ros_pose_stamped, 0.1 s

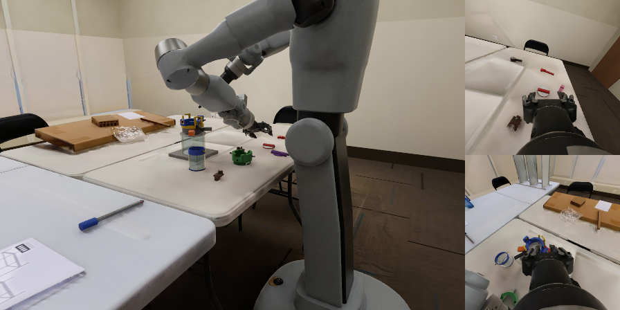R 511 -50 207, 59 38 -71, 53 -85 0, 31. L 290 -210 68, -5 -86 -51, -97 -8 24, 75. Camera -246 975 371, 49 -82 -29, -86 -51 0
right_pose: {position: {x: 0.5113, y: -0.0503, z: 0.2073}, orientation: {x: -0.889, y: -0.257, z: -0.364, w: 0.107}}
right_gripper: {position: 0.0308}
left_pose: {position: {x: 0.2899, y: -0.2095, z: 0.0676}, orientation: {x: 0.678, y: -0.543, z: 0.285, w: 0.404}}
left_gripper: {position: 0.0747}

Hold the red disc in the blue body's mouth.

right_pose: {position: {x: 0.5113, y: -0.0504, z: 0.2072}, orientation: {x: -0.889, y: -0.257, z: -0.364, w: 0.107}}
right_gripper: {position: 0.0316}
left_pose: {position: {x: 0.2906, y: -0.2231, z: 0.0456}, orientation: {x: 0.631, y: -0.628, z: 0.298, w: 0.346}}
left_gripper: {position: 0.0758}
